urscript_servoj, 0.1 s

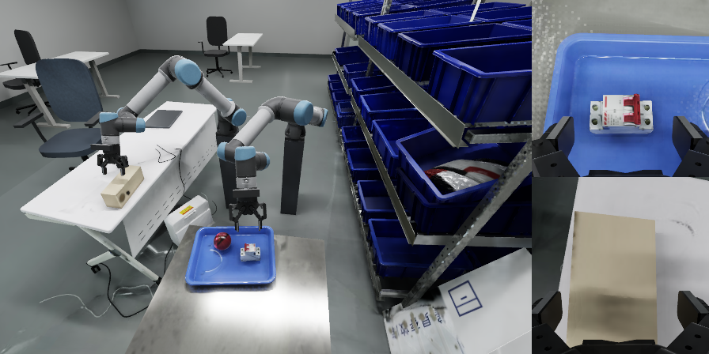R joints -225 -49 82 -142 -73 -46, 694 -656 98, 43 -1 -90, 6 -100 4, 85. L joints -201 -25 35 -129 -73 -27, 986 98 138, 55 11 -83, 19 -98 0, 72. Camera 1552 232 845, -78 -10 -62, -12 99 0
servoj([-3.9293, -0.8613, 1.4336, -2.4707, -1.2719, -0.8115]) # right
rq_move(1) # right
servoj([-3.5016, -0.4397, 0.6038, -2.2545, -1.2729, -0.4718]) # left
rq_move(39) # left

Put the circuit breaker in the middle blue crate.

servoj([-3.9028, -0.8446, 1.5073, -2.6225, -1.3383, -0.7882]) # right
rq_move(0) # right
servoj([-3.4894, -0.3343, 0.4841, -2.2409, -1.2754, -0.4672]) # left
